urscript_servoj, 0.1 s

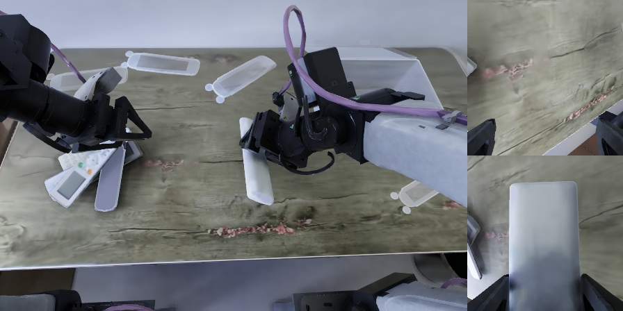R joints 19 82 47 -27 -21 38, 288 -67 108, 30 48 -82, -16 -83 -54, 51. L joints 6 90 64 -59 36 9, 294 161 145, 13 -57 -81, -13 -82 56, 75. Camera 34 0 557, 47 -5 -88, -4 -100 3
servoj([0.3246, 1.4263, 0.8132, -0.4696, -0.3693, 0.6699]) # right
rq_move(110) # right
servoj([0.1018, 1.5626, 1.1210, -1.0360, 0.6256, 0.1603]) # left
rq_move(43) # left

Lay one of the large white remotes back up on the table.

servoj([0.3826, 1.3899, 0.7311, -0.4258, -0.1525, 0.5881]) # right
rq_move(151) # right
servoj([0.1146, 1.6015, 1.1564, -1.0886, 0.4400, 0.3610]) # left
rq_move(41) # left
